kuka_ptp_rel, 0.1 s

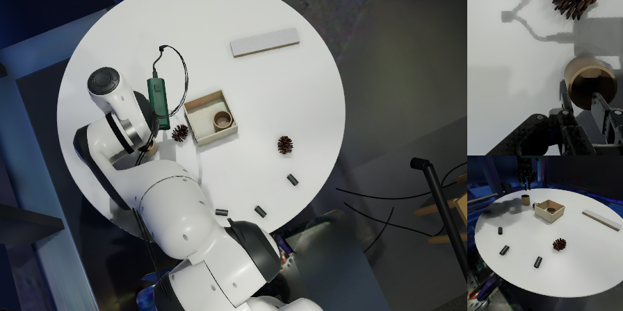R joints 15 23 -4 -101 3 123 -65, 639 122 105, 1 -1 -100, -97 25 -1, 26. Camera 203 19 1212, 23 -10 -97, -38 -92 0

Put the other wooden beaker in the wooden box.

PTP_REL {A1 -0.07, A2 0.55, A3 0.09, A4 -0.20, A5 0.03, A6 0.75, A7 -0.03}
GRIP(25.8)
